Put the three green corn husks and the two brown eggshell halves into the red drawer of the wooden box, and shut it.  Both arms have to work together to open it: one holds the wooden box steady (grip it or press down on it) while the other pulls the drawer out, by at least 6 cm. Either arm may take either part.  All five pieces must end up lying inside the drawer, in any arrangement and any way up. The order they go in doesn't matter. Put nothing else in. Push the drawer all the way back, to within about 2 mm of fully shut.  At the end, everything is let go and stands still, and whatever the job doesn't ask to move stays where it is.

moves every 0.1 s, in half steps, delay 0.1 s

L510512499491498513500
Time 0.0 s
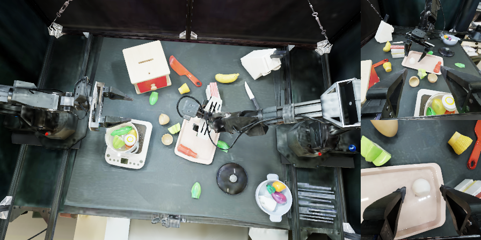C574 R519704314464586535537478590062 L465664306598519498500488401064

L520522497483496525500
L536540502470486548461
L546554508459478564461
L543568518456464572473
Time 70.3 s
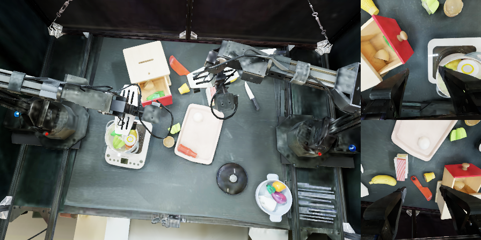C574 R523668327492600503404493473062 L467684306519597515490518402056

R502504496 L599562407474442469500
R504504498 L597560411479456473500
R502504498 L577550434489478483500
L560538455495492488500
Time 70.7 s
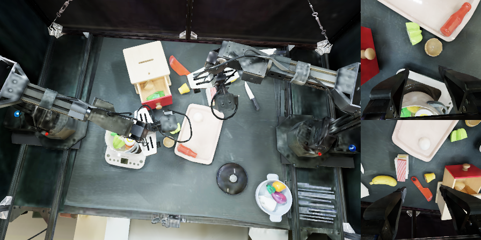C574 R523668327492600503404493472062 L482697290529595510527502404056

L537516478500500494500
L524496491500500494500
L516486495500500494500
L512486497500500494500
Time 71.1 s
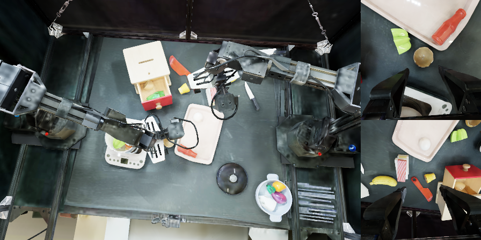C574 R523668327492600503404493472062 L486702286530595510529501404056

L512484495500502494500
L512484495498502494500
L510486497
L508488498
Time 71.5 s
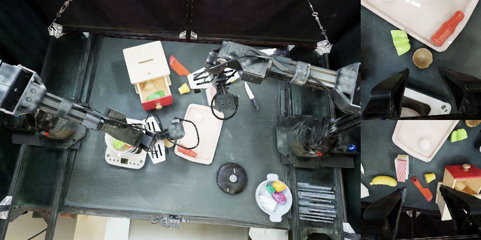C574 R523668327492600503404493472062 L487702286531595510529500404056

L504490500
L502492500
L502494500
hold
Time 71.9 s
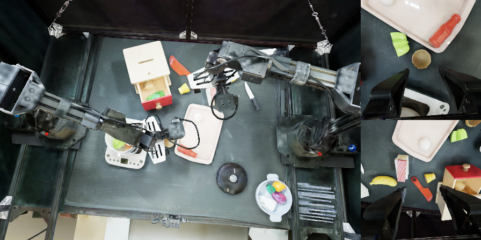C574 R523668327492600503404493472062 L488700286532594509528499404056

hold
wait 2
L508512508
L517524517
L519540519
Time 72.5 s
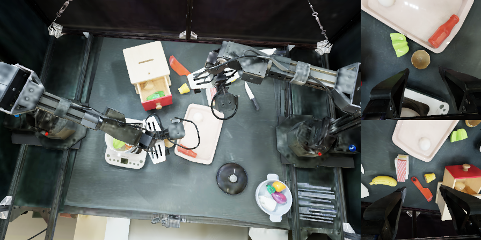C574 R523668327492600503404493472062 L489700286533594508527499404056

L517550517
L513546513
L509540510
L505530510
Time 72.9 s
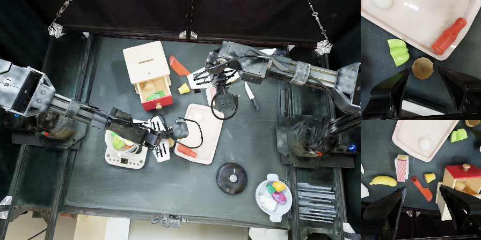C574 R523668327492600503404493472062 L492706287533594508527499404056

L504522508
L500516506502496502470
L500512508502496502470
L500510506500498502481
